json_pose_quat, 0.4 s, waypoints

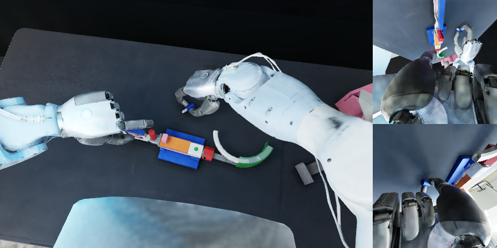R 512 -6 17, -15 21 -97, -81 -58 0, 12, tips -49 -83 194, -46 -101 194, -27 -76 98, -7 -80 92, 11 -87 83. L 398 104 159, 21 -50 -84, 44 -72 54, 39, tips -50 73 198, -49 121 198, -22 76 100, -3 78 94, 16 85 83. Camera 201 -15 773, 33 2 -94, 5 -100 0
{"right": {"position": [0.512, -0.006, 0.017], "rotation": [0.059, -0.881, 0.454, 0.117], "gripper": 0.012, "thumb": [-0.049, -0.083, 0.194], "index": [-0.046, -0.101, 0.194], "middle": [-0.027, -0.076, 0.098], "ring": [-0.007, -0.080, 0.092], "little": [0.011, -0.087, 0.083]}, "left": {"position": [0.398, 0.104, 0.159], "rotation": [0.282, 0.926, 0.247, 0.037], "gripper": 0.039, "thumb": [-0.050, 0.073, 0.198], "index": [-0.049, 0.121, 0.198], "middle": [-0.022, 0.076, 0.100], "ring": [-0.003, 0.078, 0.094], "little": [0.016, 0.085, 0.083]}}

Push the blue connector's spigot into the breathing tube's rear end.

{"right": {"position": [0.513, -0.007, 0.040], "rotation": [0.059, -0.881, 0.455, 0.117], "gripper": 0.000}, "left": {"rotation": [0.282, 0.926, 0.246, 0.038], "gripper": 0.041, "index": [-0.049, 0.120, 0.198]}}
